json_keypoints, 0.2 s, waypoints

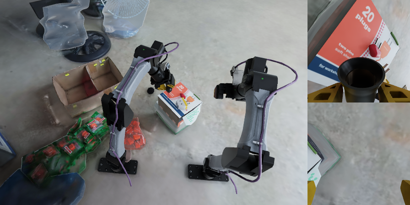R 280 -277 304, 47 0 -88, -2 -100 -1, 93. L 337 -3 270, 3 -54 -84, -5 -84 54, 35. Camera -180 36 894, 56 4 -83, 7 -100 0
{"right": {"points": [224.0, -276.5, 410.6, 281.2, -220.4, 305.0, 278.7, -333.4, 304.0]}, "left": {"points": [333.2, 62.1, 370.7, 335.2, -25.9, 284.6, 338.0, 20.0, 255.2]}}

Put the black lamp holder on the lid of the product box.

{"right": {"points": [223.9, -276.4, 410.8, 281.1, -220.3, 305.1, 278.7, -333.2, 304.2]}, "left": {"points": [342.6, 34.5, 332.3, 337.3, -49.0, 242.9, 339.5, -6.7, 217.0]}}
